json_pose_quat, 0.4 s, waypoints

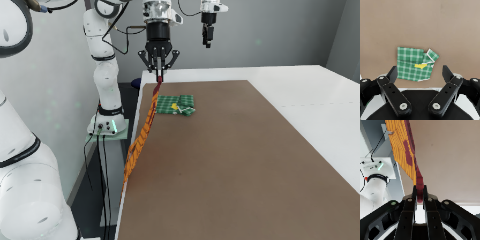R 286 -92 351, -1 -33 -94, 100 0 -1, 12. L 526 411 342, -4 -1 -100, 1 -100 1, 88. Camera 297 -800 595, 7 87 -49, 100 -8 0
{"right": {"position": [0.286, -0.092, 0.351], "rotation": [0.117, 0.697, 0.697, -0.121], "gripper": 0.012}, "left": {"position": [0.526, 0.411, 0.342], "rotation": [0.005, 1.000, 0.003, -0.021], "gripper": 0.088}}

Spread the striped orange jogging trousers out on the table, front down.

{"right": {"position": [0.363, -0.091, 0.331], "rotation": [0.093, 0.700, 0.702, -0.093], "gripper": 0.000}}
